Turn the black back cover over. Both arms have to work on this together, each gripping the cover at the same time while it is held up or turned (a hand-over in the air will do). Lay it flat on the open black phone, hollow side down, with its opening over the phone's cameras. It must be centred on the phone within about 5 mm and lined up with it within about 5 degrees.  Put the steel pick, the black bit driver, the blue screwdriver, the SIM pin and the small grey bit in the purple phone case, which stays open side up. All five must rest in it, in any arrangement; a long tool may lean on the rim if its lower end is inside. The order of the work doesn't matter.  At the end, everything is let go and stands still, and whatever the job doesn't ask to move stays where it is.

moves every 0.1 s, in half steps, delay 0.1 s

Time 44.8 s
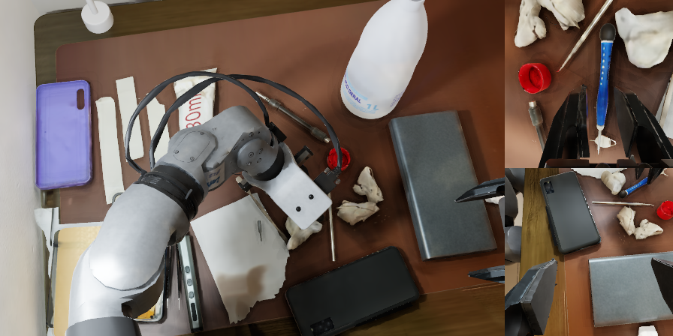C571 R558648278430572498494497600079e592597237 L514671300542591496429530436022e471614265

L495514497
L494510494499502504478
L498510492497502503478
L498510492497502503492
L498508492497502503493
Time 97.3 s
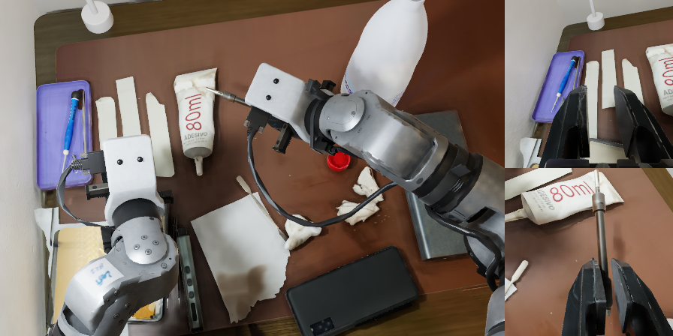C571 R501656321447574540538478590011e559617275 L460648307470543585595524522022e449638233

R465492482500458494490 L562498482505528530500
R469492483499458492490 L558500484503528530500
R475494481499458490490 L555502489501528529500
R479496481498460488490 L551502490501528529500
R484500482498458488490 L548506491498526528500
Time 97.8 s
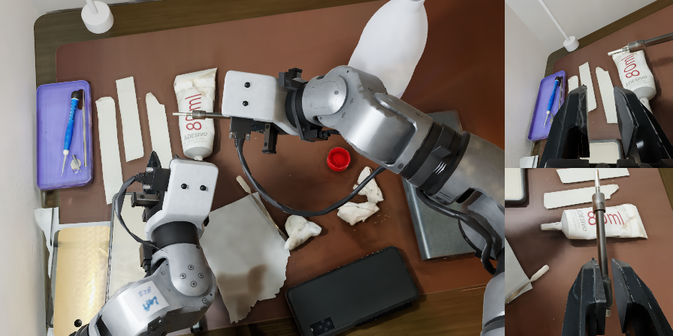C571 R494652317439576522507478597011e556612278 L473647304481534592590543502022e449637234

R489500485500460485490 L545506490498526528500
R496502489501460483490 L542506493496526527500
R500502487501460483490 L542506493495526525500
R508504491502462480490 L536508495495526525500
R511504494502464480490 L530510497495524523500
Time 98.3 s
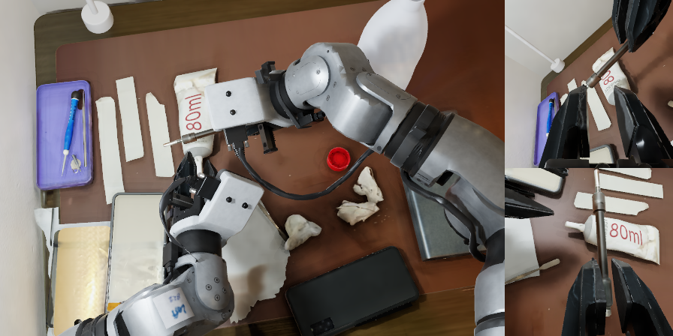C571 R491651313443582503474478594011e551608280 L483647303495532594579559484022e449635239

R510504499501476485490 L520508498495516516500
R515502501501480485490 L516508499494514513500
R516500503501480485490 L515508500494516513500
R514500504503478484490 L519508500494516513500
R518500505503478482490 L515508500494516513500
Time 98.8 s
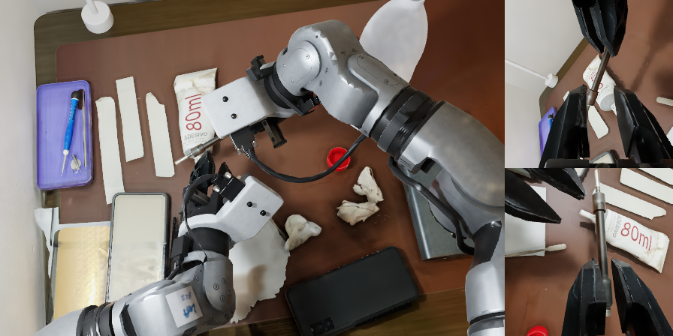C571 R493651313452588494453480586011e546605281 L488647303504536593568567471022e448631243

R521500506503480482490 L515508501494516513500
R523498507502480480490 L513508502494516513500
R519500507501486485490 L509506503497510509500
R514500506501494491490 L499506503500504506500
R509502503 L495506504
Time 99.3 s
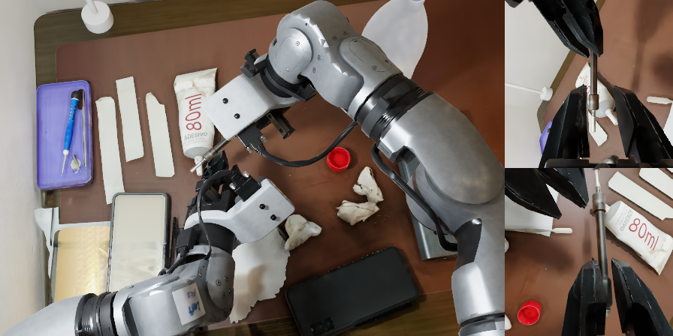C571 R496651313462592489439484578011e541603281 L492648303513540591558571460022e447628246

R508502504 L495502504
R506502504 L497500505
R505502503 L496498506
R505500503 L497500503
hold
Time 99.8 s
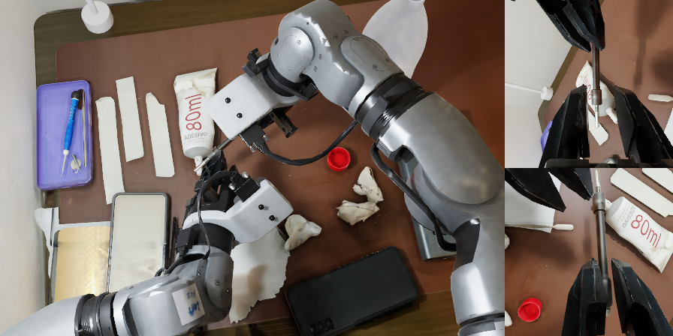C571 R497651314463592490439485578011e540603281 L491649303512540591557572461022e447627246

hold
hold
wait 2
L494508506
L487516513498498501500
L490516509
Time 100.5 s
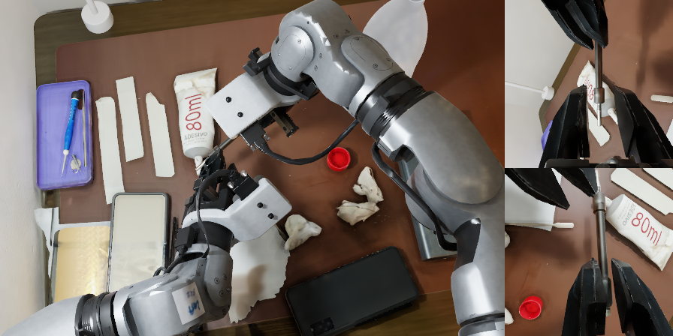C571 R497651314464593490439485578011e541603281 L490649304511539591558572462022e447627246

L493514511
L494512513
L495510510
L495508510
L495508510
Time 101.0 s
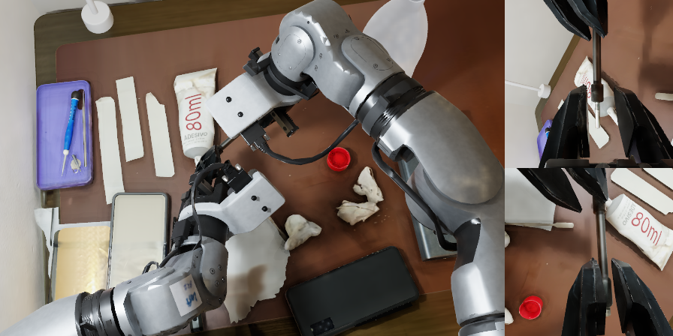C571 R497651314464593490439485578011e541603281 L489653307511541591558571461022e446627245

L495506510
L495506510
L494508513
L493508511
L496504508
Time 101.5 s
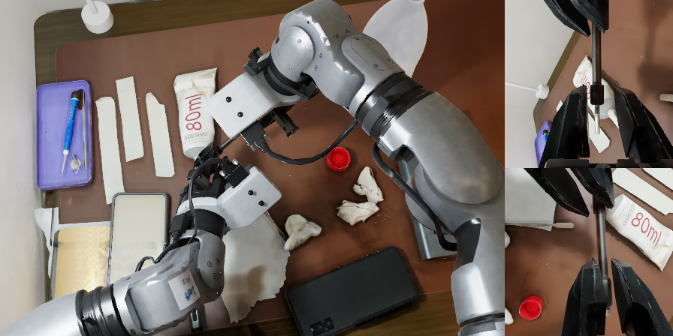C571 R497651314464593490439485578011e541603281 L488655309511541591558571461022e446627245

hold
L499498503500502500478
L500498500500502500478
L500498500500502500490
L500498500500500500490
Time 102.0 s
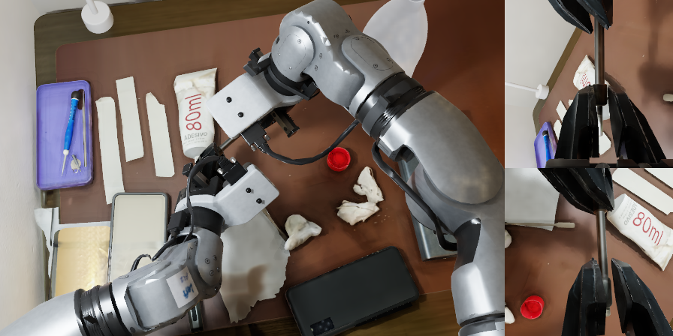C571 R497651314464593489439485578011e541603281 L488655309511541591558571461011e446626245

L500498500500500500490
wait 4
R498500501500500500516
R498500501500500500516
R500500500500500500511
hold
hold
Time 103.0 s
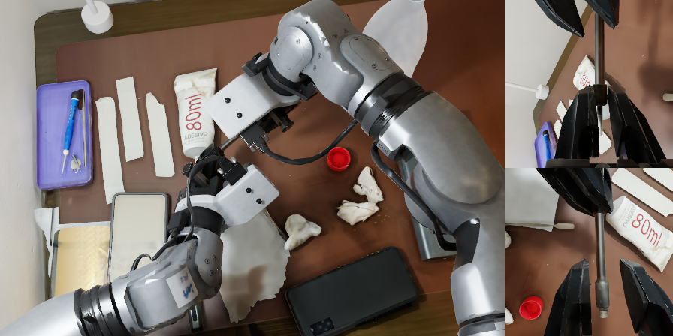C571 R497651314464593489438485577025e541602281 L488655309511541591558571461011e446626246

hold
R504488499
R506476500
R506464498
R501458496
R503474489495510512500 L473500509491486499490
R505490484488522523500 L449500516481472500490
